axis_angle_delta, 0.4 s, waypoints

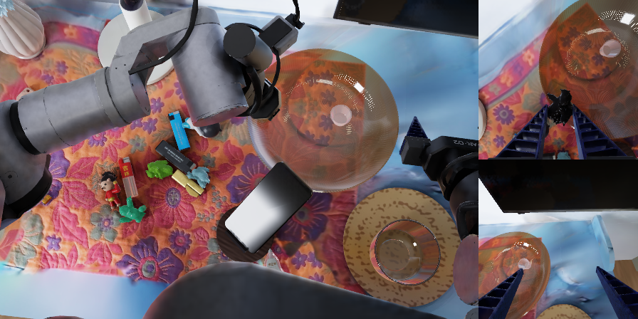R 434 -219 227, 80 12 -59, 14 -99 -2, 103. L 454 66 122, 36 -21 -91, -49 -87 0, 35. Camera 141 16 878, 25 7 -97, 26 -97 0

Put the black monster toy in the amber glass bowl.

left position: 3.4 -5.6 -3.4; rotation: -0.13 -0.18 -0.97 12.4; gripper: 0.0
